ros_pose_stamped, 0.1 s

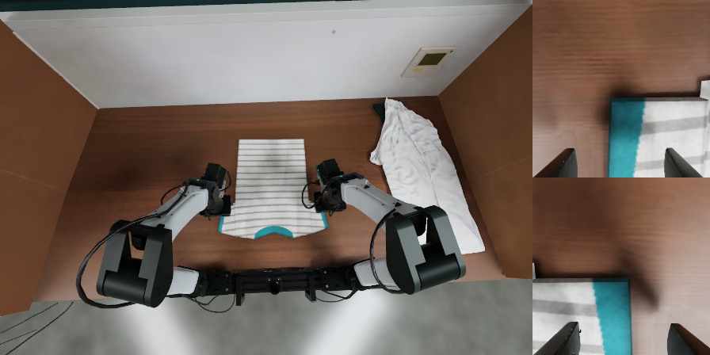R 242 -192 25, 0 -1 -100, 2 -100 1, 45. L 241 193 28, 0 0 -100, 0 -100 0, 46. Camera 62 26 804, 37 -1 -93, -4 -100 -1
right_pose: {position: {x: 0.2417, y: -0.1920, z: 0.0246}, orientation: {x: 1.000, y: 0.010, z: -0.002, w: 0.004}}
right_gripper: {position: 0.0452}
left_pose: {position: {x: 0.2412, y: 0.1925, z: 0.0275}, orientation: {x: 1.000, y: 0.000, z: -0.001, w: 0.002}}
left_gripper: {position: 0.0457}

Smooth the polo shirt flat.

right_pose: {position: {x: 0.2327, y: -0.1934, z: 0.0171}, orientation: {x: 1.000, y: 0.010, z: -0.010, w: 0.004}}
right_gripper: {position: 0.0453}
left_pose: {position: {x: 0.2323, y: 0.1929, z: 0.0201}, orientation: {x: 1.000, y: -0.002, z: -0.010, w: 0.000}}
left_gripper: {position: 0.0452}
